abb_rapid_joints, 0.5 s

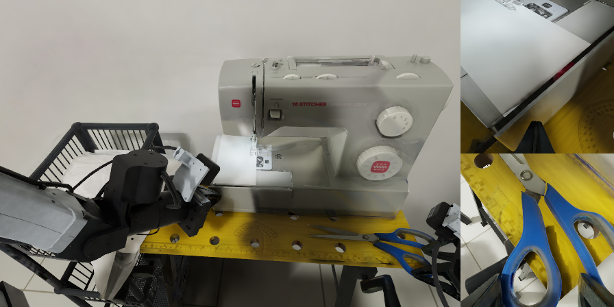R joints -33 78 23 -33 -42 -85, 198 -304 20, 39 54 -74, 80 -59 -2, 55. L joints -39 85 20 35 4 2, 279 74 71, 64 -59 -49, -68 -73 0, 0. Camera -63 -16 498, 74 11 -67, 10 -99 -6
T_ROB_R: MoveAbsJ [-32.9,77.6,23.3,-33.4,-41.8,-85.1], vmax, fine, tool0;
T_ROB_R: g_MoveTo 54.8;
T_ROB_L: MoveAbsJ [-38.6,85.3,20.0,35.4,3.8,2.0], vmax, fine, tool0;
T_ROB_L: g_MoveTo 0.0;

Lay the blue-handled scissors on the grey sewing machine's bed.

T_ROB_R: MoveAbsJ [-32.3,78.3,22.0,-31.4,-41.7,-85.9], vmax, fine, tool0;
T_ROB_R: g_MoveTo 56.3;
T_ROB_L: MoveAbsJ [-37.1,86.9,21.4,36.2,4.2,2.3], vmax, fine, tool0;
